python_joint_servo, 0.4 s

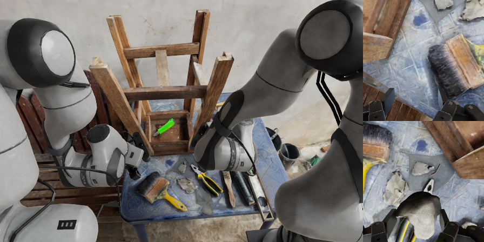R joints -13 25 40 -161 24 197 -61, 357 -105 126, 18 24 -95, 85 -52 3, 68. L joints 2 25 -17 -164 -6 204 61, 370 190 103, 23 -14 -96, -91 -38 -16, 70. Camera -138 22 922, 68 -5 -73, -8 -100 -1
right.servo_j([-0.228, 0.429, 0.704, -2.818, 0.421, 3.442, -1.064])
right.gripper.move(0.068)
left.servo_j([0.034, 0.441, -0.293, -2.867, -0.103, 3.556, 1.063])
left.gripper.move(0.070)

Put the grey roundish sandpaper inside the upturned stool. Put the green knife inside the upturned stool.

right.servo_j([0.166, 0.568, 0.684, -2.601, 0.718, 3.611, -0.783])
right.gripper.move(0.028)
left.servo_j([0.112, 0.302, -0.060, -2.919, 0.031, 3.485, 1.267])
left.gripper.move(0.088)
